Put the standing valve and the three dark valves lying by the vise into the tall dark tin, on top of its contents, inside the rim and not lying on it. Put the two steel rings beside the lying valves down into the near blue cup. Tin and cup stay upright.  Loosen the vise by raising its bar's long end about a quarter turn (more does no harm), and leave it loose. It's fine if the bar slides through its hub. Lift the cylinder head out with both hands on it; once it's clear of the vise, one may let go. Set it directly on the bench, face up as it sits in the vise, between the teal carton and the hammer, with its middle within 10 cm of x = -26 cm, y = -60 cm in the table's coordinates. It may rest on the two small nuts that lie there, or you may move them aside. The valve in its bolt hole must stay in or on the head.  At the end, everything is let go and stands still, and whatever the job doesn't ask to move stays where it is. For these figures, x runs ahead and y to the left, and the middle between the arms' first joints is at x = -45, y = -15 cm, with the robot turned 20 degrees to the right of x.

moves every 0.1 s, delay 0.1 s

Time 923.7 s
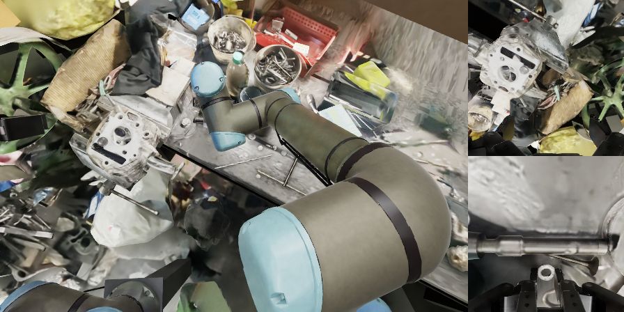C573 R493703351501597526400500505022 L420601293498587549400502493087

hold
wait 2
R500495499
R500490498
R500479497
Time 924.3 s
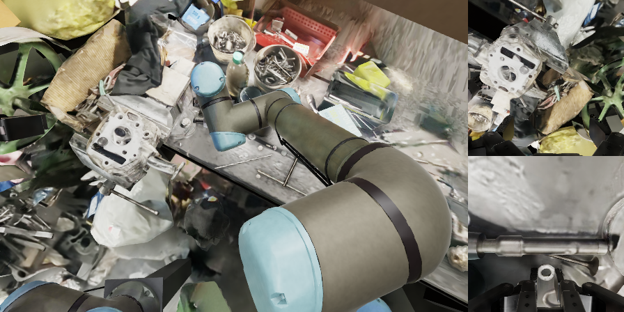C573 R493703351501597525400500505022 L420601293498587549400502493087

R499472498
R504460495500498500490
R509454491499496500490
R526448485494489500490
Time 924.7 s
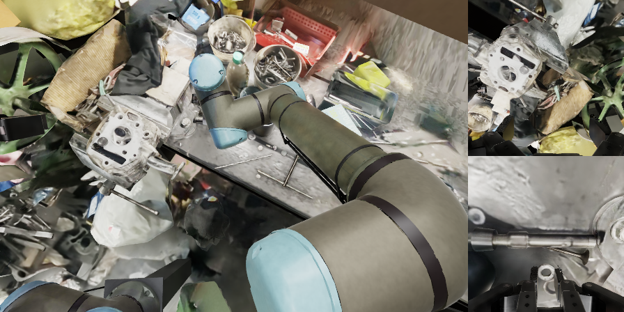C573 R494693349501597525400500504022 L420601293498587549400502493087

R539451480490483500490
R555460479486476498490
R561469480486474497490
R562479484488478497490
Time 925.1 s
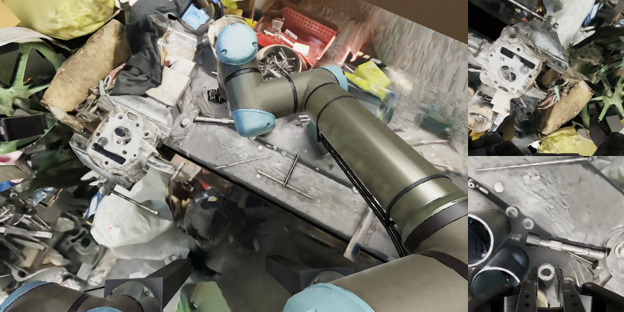C573 R509677342498599511402500482022 L420601293498587549400502493087

R557483487491483498490
R546491489495490499490
R538497490497494499490
R522503494
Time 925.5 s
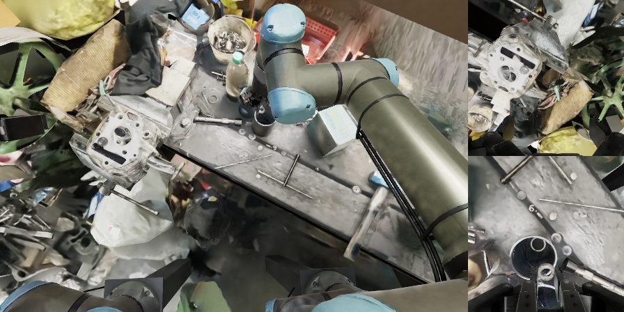C573 R528672337500600500407500462022 L420601293498587549400502493087

R511506498
R502505500
R502503500
hold
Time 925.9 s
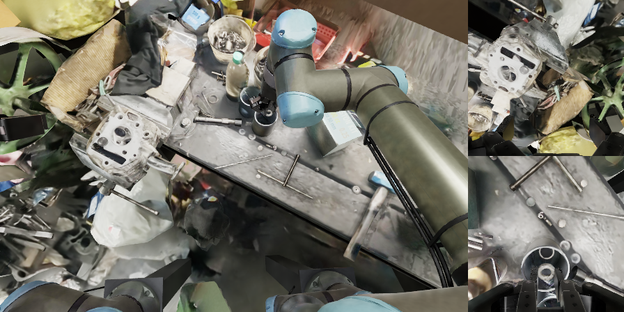C573 R532674336500600500408500461022 L420601293498587549400502493087

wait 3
R500506500
R500512500
R500524500
R500531500
